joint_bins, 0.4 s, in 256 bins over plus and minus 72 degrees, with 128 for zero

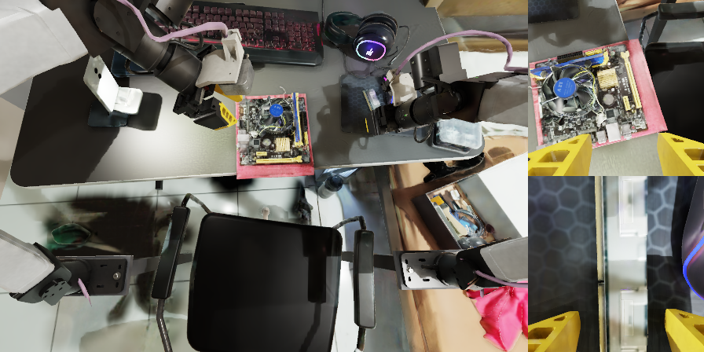R joints 14 101 55 -23 0 1, 357 -315 15, 34 8 -94, 22 -98 0, 56. L joints -38 112 103 -60 34 56, 293 51 185, -11 -63 -77, -98 18 0, 43. Camera 58 2 552, 28 -1 -96, -2 -100 0

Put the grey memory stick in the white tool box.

128 128 129 127 129 129 62 128 128 128 128 128 128 118
